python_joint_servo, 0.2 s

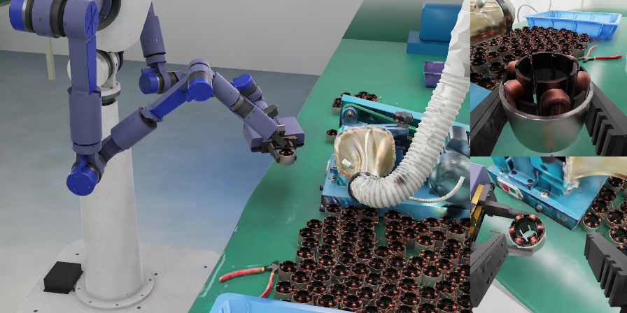R joints -78 95 85 -134 15 89 -24, 497 -167 203, 60 37 -70, 53 -85 0, 51. L joints 56 111 -58 -71 -49 35 59, 516 -120 133, 41 -89 -21, -91 -42 -1, 40. Base. Camera 670 -1733 842, -16 90 -40, 98 18 0
right.servo_j([-1.358, 1.660, 1.485, -2.338, 0.259, 1.547, -0.423])
right.gripper.move(0.051)
left.servo_j([0.973, 1.930, -1.016, -1.243, -0.861, 0.605, 1.027])
left.gripper.move(0.040)
base.move(0.000, 0.000, 0.000)

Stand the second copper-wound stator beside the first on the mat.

left.servo_j([0.981, 1.929, -1.071, -1.259, -0.870, 0.598, 1.046])
left.gripper.move(0.000)
